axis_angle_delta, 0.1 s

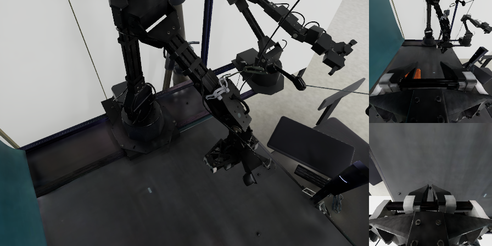R -151 -205 51, 0 1 -100, 100 0 0, 7. L -5 182 274, -2 -98 -21, -100 1 2, 66. Camera 123 11 689, -30 -52 -80, -86 51 0

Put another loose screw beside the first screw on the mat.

right position: 0.3 7.3 0.1; rotation: -0.47 -0.40 -0.79 0.5; gripper: 0.0
